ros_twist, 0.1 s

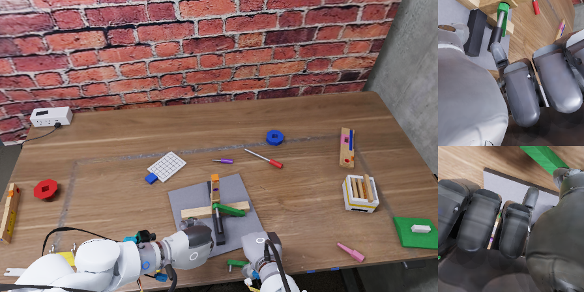R 321 -53 52, 5 -3 -100, -94 34 -6, 23, tips -56 -149 229, -53 -178 229, -26 -147 132, -5 -150 127, 11 -158 120. L 375 81 148, 85 -5 -52, -1 -100 8, 30, tips -73 148 216, -72 187 217, -34 149 119, -14 153 120, 4 157 115. Camera 41 66 873, 64 -10 -76, -15 -99 0

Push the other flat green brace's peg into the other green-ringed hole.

right_twist: {linear: {x: 0.004, y: -0.113, z: 0.062}, angular: {x: 0.01, y: 0.02, z: -0.10}}
right_gripper: {position: 0.026}
right_thumb: {thumb_x: 0.000, thumb_y: 0.000, thumb_z: 0.000}
right_index: {index_x: 0.000, index_y: 0.000, index_z: 0.000}
right_middle: {middle_x: 0.000, middle_y: 0.000, middle_z: 0.000}
right_ring: {ring_x: 0.000, ring_y: 0.000, ring_z: 0.000}
right_little: {little_x: 0.000, little_y: 0.000, little_z: 0.000}
left_twist: {linear: {x: -0.017, y: -0.031, z: -0.021}, angular: {x: -0.09, y: 0.25, z: 0.33}}
left_gripper: {position: 0.032}
left_thumb: {thumb_x: 0.000, thumb_y: 0.000, thumb_z: 0.000}
left_index: {index_x: 0.000, index_y: 0.000, index_z: 0.000}
left_middle: {middle_x: 0.000, middle_y: 0.000, middle_z: 0.000}
left_ring: {ring_x: 0.000, ring_y: 0.000, ring_z: 0.000}
left_little: {little_x: 0.000, little_y: 0.000, little_z: 0.000}
